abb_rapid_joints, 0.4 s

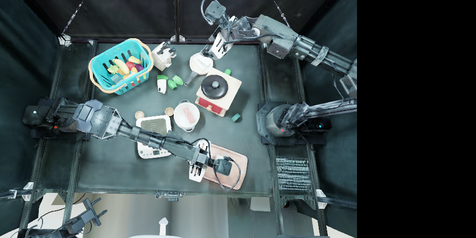R joints -34 -15 16 3 48 -3, 218 -112 267, 33 54 -78, -85 52 0, 62. L joints -17 48 -42 1 68 -3, -184 -115 57, -6 -26 -96, 96 -28 1, 19. Camera -234 -28 876, 27 2 -96, 2 -100 -1
T_ROB_R: MoveAbsJ [-34.0,-14.7,16.3,2.6,48.3,-2.7], vmax, fine, tool0;
T_ROB_R: g_MoveTo 62.2;
T_ROB_L: MoveAbsJ [-17.3,48.3,-42.1,0.9,68.0,-2.6], vmax, fine, tool0;
T_ROB_L: g_MoveTo 18.8;

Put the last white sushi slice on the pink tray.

T_ROB_R: g_MoveTo 62.3;
T_ROB_L: MoveAbsJ [-17.9,51.2,-44.9,-0.9,65.7,0.2], vmax, fine, tool0;
T_ROB_L: g_MoveTo 0.0;
